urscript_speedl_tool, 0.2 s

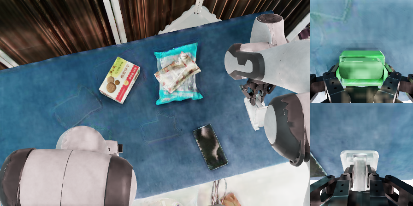R 355 1123 287, 12 86 -49, 97 1 24, 19. L -148 1207 44, 0 100 0, 100 0 1, 64. Camera 1245, 0 97 24, 100 0 0

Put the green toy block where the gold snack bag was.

speedl(in_tool([0.000, 0.000, 0.000, 0.00, 0.00, 0.00]), a=5) # right
rq_move(255) # right
speedl(in_tool([0.060, -0.036, -0.079, 0.00, 0.00, 0.00]), a=5) # left
rq_move(183) # left
